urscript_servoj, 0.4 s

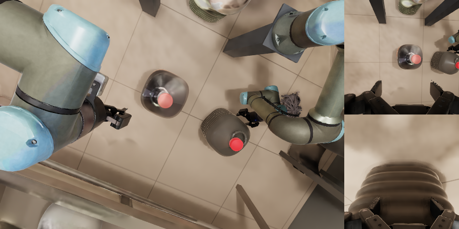R joints -60 23 80 -216 -117 47, -414 -556 142, -52 22 -83, -37 -93 -1, 88. L joints 267 -95 101 -96 -84 -3, -461 170 988, 0 -12 -99, 0 -99 12, 87. Camera -314 85 1531, -18 -14 -97, 43 -90 5
servoj([-1.0544, 0.3957, 1.3996, -3.7614, -2.0416, 0.8186]) # right
rq_move(0) # right
servoj([4.6518, -1.6591, 1.7548, -1.6696, -1.4630, -0.0478]) # left
rq_move(2) # left

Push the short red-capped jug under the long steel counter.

servoj([-1.0760, 0.3841, 1.3972, -3.7694, -2.0431, 0.8025]) # right
